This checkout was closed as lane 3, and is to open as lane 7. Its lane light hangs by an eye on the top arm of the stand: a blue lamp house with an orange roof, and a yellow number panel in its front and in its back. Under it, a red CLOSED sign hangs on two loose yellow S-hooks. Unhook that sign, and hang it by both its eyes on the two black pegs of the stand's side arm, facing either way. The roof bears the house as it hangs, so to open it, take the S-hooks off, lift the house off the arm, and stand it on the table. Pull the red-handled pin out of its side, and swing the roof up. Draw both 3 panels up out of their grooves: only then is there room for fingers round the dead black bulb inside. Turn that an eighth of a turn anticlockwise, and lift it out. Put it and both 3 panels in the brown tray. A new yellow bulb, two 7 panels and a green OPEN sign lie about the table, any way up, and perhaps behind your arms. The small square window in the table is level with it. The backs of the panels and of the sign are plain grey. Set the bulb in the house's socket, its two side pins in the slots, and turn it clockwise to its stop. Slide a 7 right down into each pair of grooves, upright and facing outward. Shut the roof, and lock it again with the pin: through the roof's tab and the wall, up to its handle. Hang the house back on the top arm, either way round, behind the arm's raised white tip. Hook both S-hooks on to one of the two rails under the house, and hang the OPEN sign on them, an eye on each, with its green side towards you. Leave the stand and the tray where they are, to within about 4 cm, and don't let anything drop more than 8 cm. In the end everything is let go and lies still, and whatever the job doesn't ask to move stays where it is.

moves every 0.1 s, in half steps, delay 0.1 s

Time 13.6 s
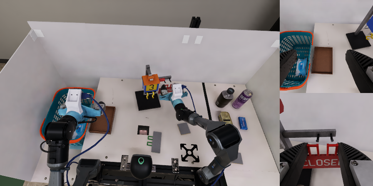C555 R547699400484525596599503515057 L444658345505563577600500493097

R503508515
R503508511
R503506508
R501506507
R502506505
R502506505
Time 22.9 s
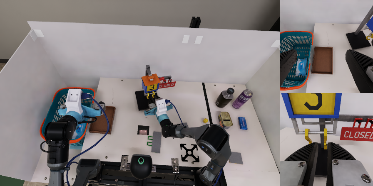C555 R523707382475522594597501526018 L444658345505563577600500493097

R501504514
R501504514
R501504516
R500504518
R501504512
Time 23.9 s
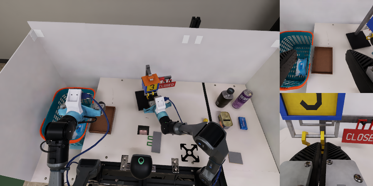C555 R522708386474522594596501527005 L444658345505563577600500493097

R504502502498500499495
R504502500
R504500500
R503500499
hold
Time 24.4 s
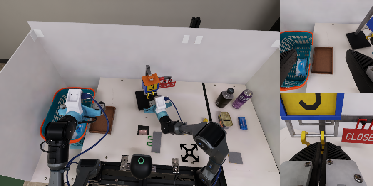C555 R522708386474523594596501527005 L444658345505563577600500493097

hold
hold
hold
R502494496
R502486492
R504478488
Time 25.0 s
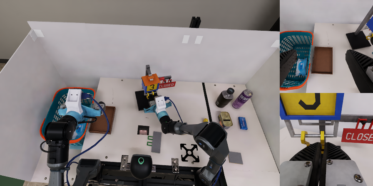C555 R522708386473524593596501527005 L444658345505563577600500493097

R505474487
R503478490
R498486495
R497492496
R497494496
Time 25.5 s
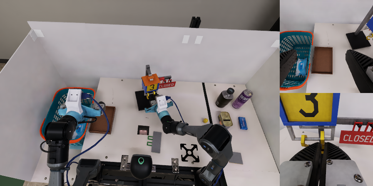C555 R523705385474524594596501527005 L444658345505563577600500493097

R496492498
R496492498
R496494498
R496494498
R498494499
R500494500
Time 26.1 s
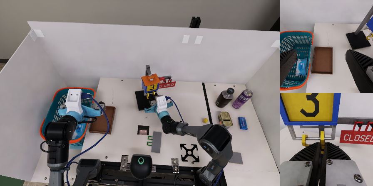C555 R523705384474524593596501527005 L444658345505563577600500493097

R502496501
hold
hold
hold
hold
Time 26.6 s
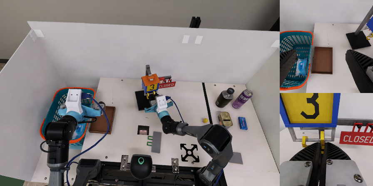C555 R523704384474523594596501526005 L444658345505563577600500493097

hold
R501500494
R502498488
R504496484
R504496484
R506496485
R506496485
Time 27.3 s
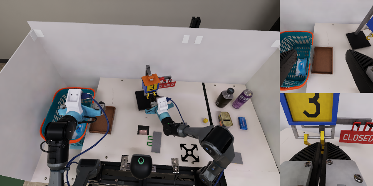C555 R524704382474523594596501527005 L444658345505563577600500493097

R504496488
R503498495
hold
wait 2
R509500482497500501495
R516500465494498499495
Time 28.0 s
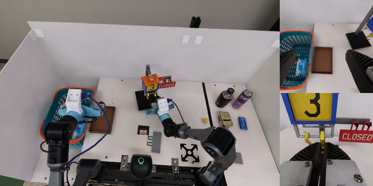C555 R524703380474523594596501527005 L444658345505563577600500493097

R528512467482496500495
R536528478469494499495
R548546482458492498495
R559554482452490497495
R563556470450492496495
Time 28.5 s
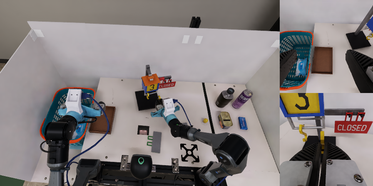C555 R532705375472537589596506528005 L444658345505563577600500493097

R566554460451494495495
R550542465463494494495
R551538459465496493495
R556538453463498494495
R556534455464500495495
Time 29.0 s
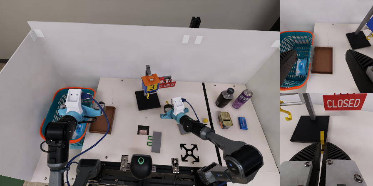C555 R544712368470560575595512528005 L444658345505563577600500493097

R557534447465500493495
R559532443465502493495
R560530441465502493495
R560532434463504492495
R560528430463506492495
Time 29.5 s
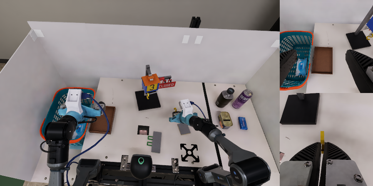C555 R556717358474575560596514524005 L444658345505563577600500493097

R561526426463506492495
R562524424463510492495
R560522421463508492495
R559520418463510492495
R555516416465512493495
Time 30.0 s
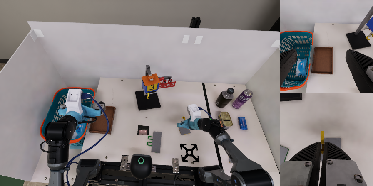C555 R568720344481588544598513516006 L444658345505563577600500493097

R555514413465512493495
R553514413465512493495
R550518409461516493495
R548522408456518493495
R536518427464516495495
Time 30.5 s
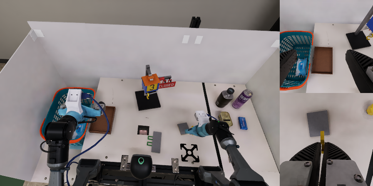C555 R578722329488596526599511506006 L444658345505563577600500493097

R533522434463518494495
R534528436459520492495
R526522450467516494495
R527524453465516493495
R526524455463516492495
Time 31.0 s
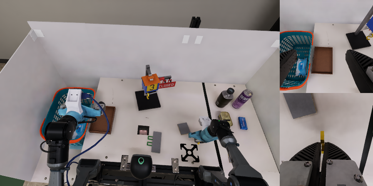C555 R583725318494600507600506493006 L444658345505563577600500493097

R522522458465516493495
R517522468469512495495
R509524478473506499495
R507524483475504500495
R506520485478504500495
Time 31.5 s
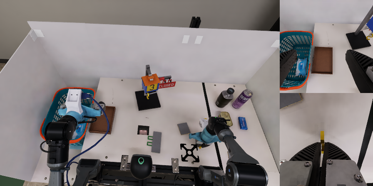C555 R586730314497599490599502487006 L444658345505563577600500493097

R507518488482504500495
R507516490485502499495
R506518492488502501495
R505516494491502500495
R505510494492502498495
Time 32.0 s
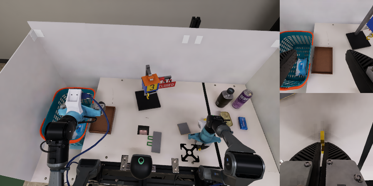C555 R586733313496598482599501486006 L444658345505563577600500493097

R505506491492502498495
R504504488491502500495
R504504488491502500495
R504502488494502499495
R505502491494502499495
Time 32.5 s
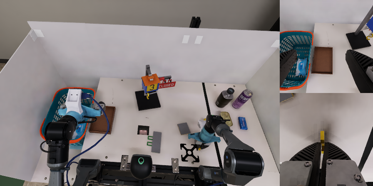C555 R586734313497598482599501486006 L444658345505563577600500493097

R503502490
R502502492
R502502492
R501500494
R500500496
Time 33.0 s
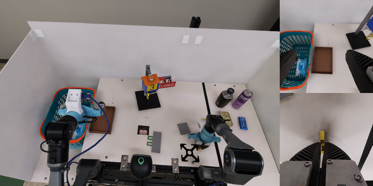C555 R586734313497598480599500485006 L444658345505563577600500493097

hold
hold
hold
R500500500500500500517
R500500500500500500517
R500500500500500500512
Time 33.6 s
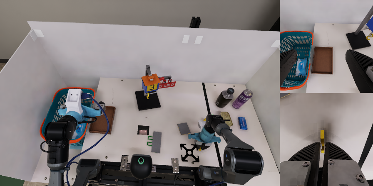C555 R587735312497598479599500485014 L444658345505563577600500493097

hold
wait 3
R499478502512500499500
R501454503524500497500
R483446516534496500496
R464450526538492502500
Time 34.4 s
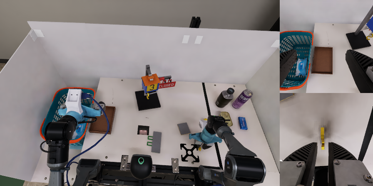C555 R587731313498599487599500485020 L444658345505563577600500493097

R441462535537486506500
R425468540536484510500
R431476536530486511500
R427476541531486514500
R421476542532484517500
